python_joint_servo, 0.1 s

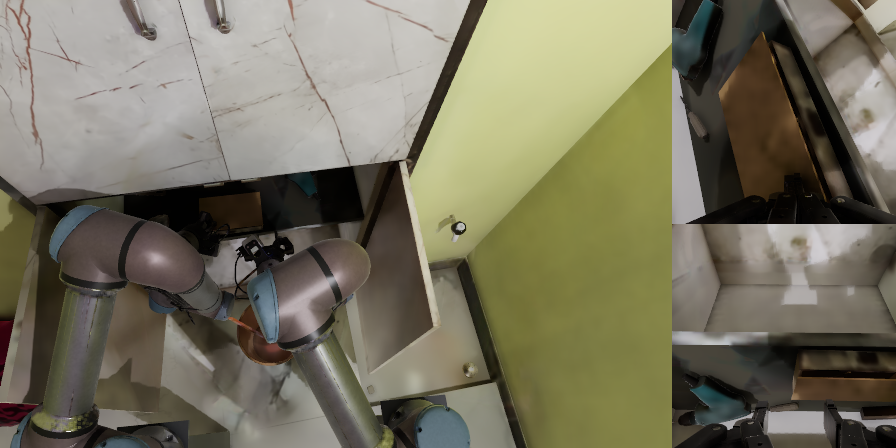R joints 116 -31 117 -226 -106 14, 562 34 873, 79 8 -60, -10 100 0, 48. L joints 69 -30 118 -220 -92 -88, 638 204 818, 62 -26 -74, -68 29 -67, 0. Camera 52 -32 2183, 38 -10 -92, -9 -99 7
right.servo_j([2.028, -0.546, 2.036, -3.942, -1.852, 0.241])
right.gripper.move(0.048)
left.servo_j([1.213, -0.522, 2.059, -3.843, -1.606, -1.527])
left.gripper.move(0.000)

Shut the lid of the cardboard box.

right.servo_j([2.027, -0.555, 2.048, -3.947, -1.852, 0.241])
left.servo_j([1.212, -0.509, 2.055, -3.851, -1.606, -1.527])
